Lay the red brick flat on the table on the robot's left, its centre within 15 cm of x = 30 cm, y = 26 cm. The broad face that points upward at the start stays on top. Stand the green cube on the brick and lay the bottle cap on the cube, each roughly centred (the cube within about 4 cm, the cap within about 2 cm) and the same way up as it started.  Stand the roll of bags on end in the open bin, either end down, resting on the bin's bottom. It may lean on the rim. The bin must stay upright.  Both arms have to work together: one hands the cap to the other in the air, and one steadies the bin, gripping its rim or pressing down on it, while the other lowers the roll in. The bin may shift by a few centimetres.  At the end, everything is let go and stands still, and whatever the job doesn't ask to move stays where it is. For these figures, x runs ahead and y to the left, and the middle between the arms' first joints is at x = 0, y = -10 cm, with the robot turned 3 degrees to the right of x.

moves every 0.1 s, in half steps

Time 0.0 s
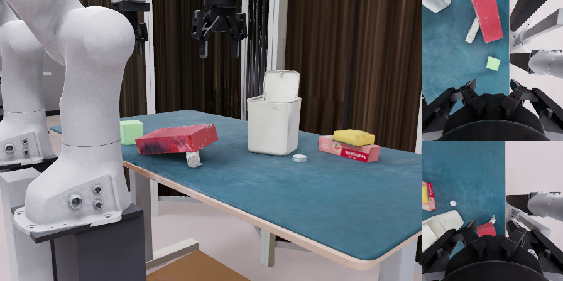C513 R500511499499600502420500440085e407427426 L425511599498600501419499441085e333426527

R500506504500498500468 L503508497498498501460
R498512510502496499468 L505516491497498499460
R497530523503492497471 L511542480493494499460
R494548536503488497480 L518564468488490499469
R490566546503486497489 L524586456484486498479
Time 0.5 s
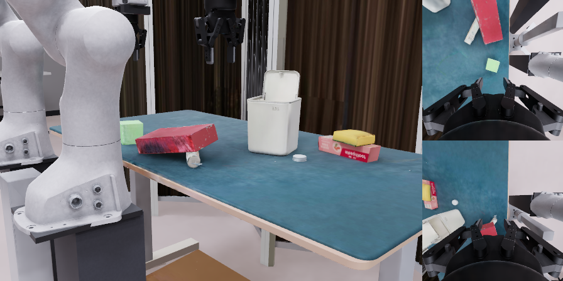C513 R500514502502600503421503438054e408427427 L426515598498600498421497439047e334425528

R489576553504484498500 L530596449484486498489
R489574553504484498500 L530594449484486498500
R490576555504482500500 L530594449484486498500
R488578556506482499500 L530594449483484497500
R488576556506482499500 L529590452485484496500
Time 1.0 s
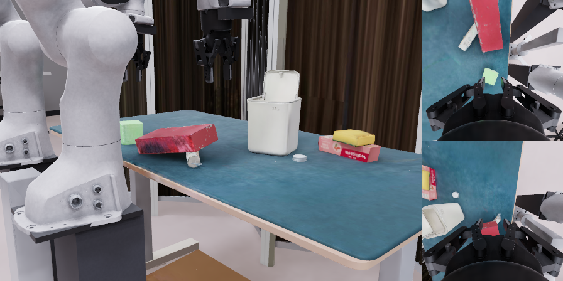C513 R499525511505600506427507432053e414424430 L430531590499599487426491433041e341422534

R488580556504482498500 L527592453486484498500
R489580558504482498500 L526592451484484498500
R489580558504482498500 L526590451484486498500
R488580556504482500500 L528592450484486498500
R489576553504484500500 L527590453486486498500
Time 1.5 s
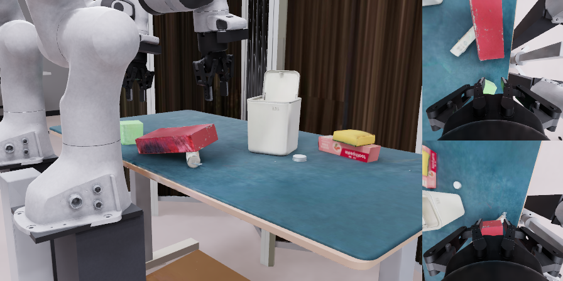C513 R498537520507599509435512425053e422420437 L435546582502597477432485428041e350419542

R488570547504484500500 L525586458487488499500
R491556537503488501500 L518568468488490499500
R491550533503490501500 L514558474491494500500
R491542528503492501500 L512548479492494497500
R492538526503492501500 L513542481494496496500
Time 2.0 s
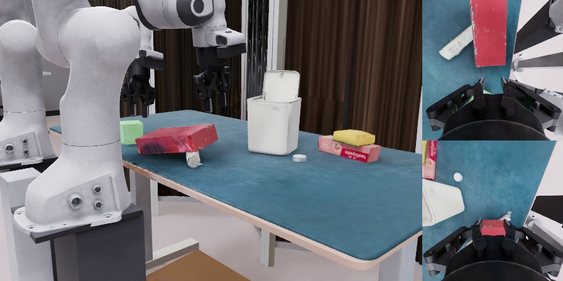C513 R498545525508599511440514421053e429419444 L438557576504596471437480425041e361418548

R491534524503492501500 L512536483494496496500
R492532521501492502500 L509532485
R491528519501494502500 L508528488
R491524515 L507520492
R492522517 L507518492497500497500
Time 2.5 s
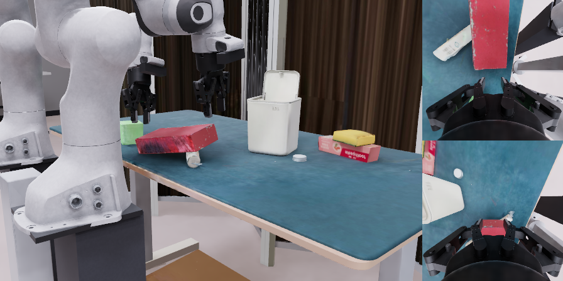C513 R497548527508599512442515420053e432418447 L439562574505595469438478424041e365418551

R495522518503496501500 L509518491
R493524519 L509520491497498497500
R492522517501494502500 L509518491
R492520512 L508516494
R494516511 L507510497
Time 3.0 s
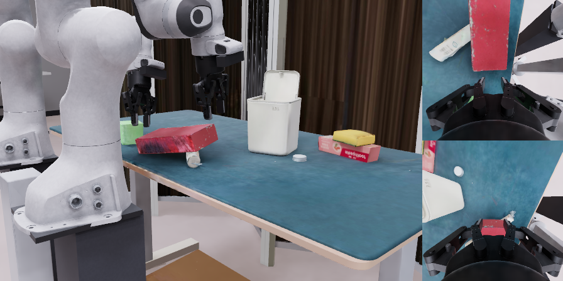C513 R497549528509599513443515419053e433418449 L439564573505594467439477424041e368419552

R496514511 L508508499
R496512511 L506506499
R496512511 L506506499
R496510511 L504506498
R497508508 L504504498
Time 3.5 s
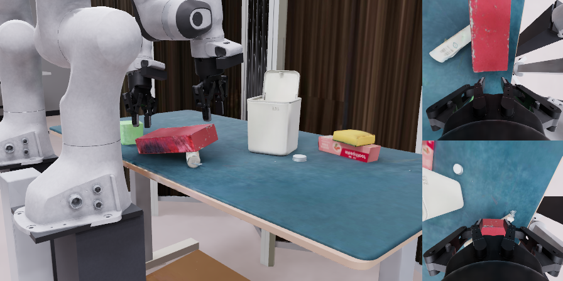C513 R496551529508599513444515418053e434418450 L440564573506594467439477424041e369419552

R501504506
hold
hold
hold
hold
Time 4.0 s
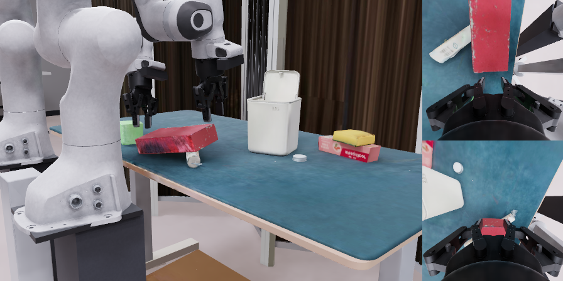C513 R496551530507599513444515418053e436418452 L440565573506594467439477424041e370419553

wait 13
R497512497 L498512501
R497524497 L499526498
R494552496502502499500 L499554498
R492578497 L497578499
R488592499 L500588496501504502500
R486596502 L504588494502504504500
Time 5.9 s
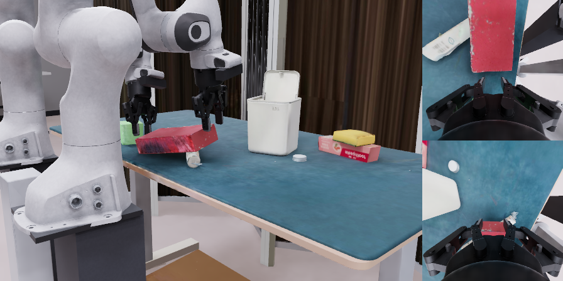C513 R496559529509599514444517419053e439419456 L439573572508594467439478424041e377421555

R480574514 L517560488
R473552523 L529534482
R469532529 L537512479
R466520535 L538500478
R466516535 L538496476
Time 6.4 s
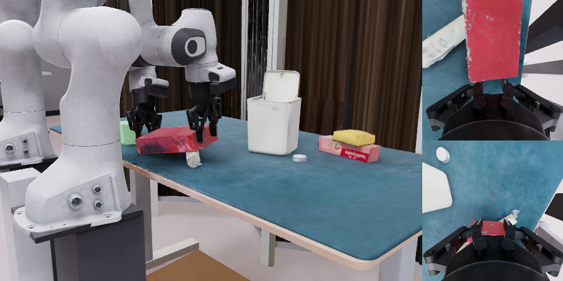C513 R492566530508599514444516419053e444420462 L443578570506594467437478425041e385423558

R467514535 L535496475
R468516532 L533496476
R467516533 L537494475
R468516532 L535494475
R468516532 L535494475
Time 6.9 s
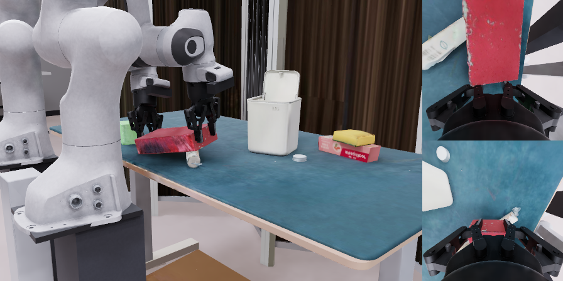C513 R491566532509599514443516420053e444420463 L444578569506594468438478425041e386423557

R468510532 L535486475
R469504529 L535480475
R469486529 L535462475
R469468529 L535444475
R468446530 L535422475
